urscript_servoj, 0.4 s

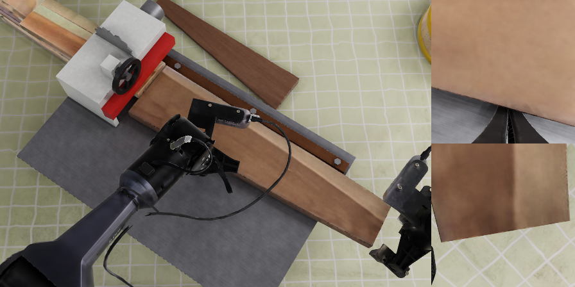R joints -9 75 -49 14 62 -64, 240 -284 125, 15 21 -97, 77 -64 -2, 97. L joints -39 113 -95 6 64 -25, 366 40 113, 22 -6 -97, -26 -97 0, 0. Camera 88 11 934, 36 0 -93, 0 -100 0
servoj([-0.1614, 1.3060, -0.8566, 0.2489, 1.0830, -1.1214]) # right
rq_move(3) # right
servoj([-0.6885, 1.9683, -1.6627, 0.1109, 1.1116, -0.4436]) # left
rq_move(255) # left

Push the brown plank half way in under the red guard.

servoj([-0.1671, 1.3044, -0.8531, 0.2462, 1.0962, -1.1513]) # right
rq_move(0) # right
servoj([-0.6851, 1.9692, -1.6684, 0.1062, 1.0844, -0.4351]) # left
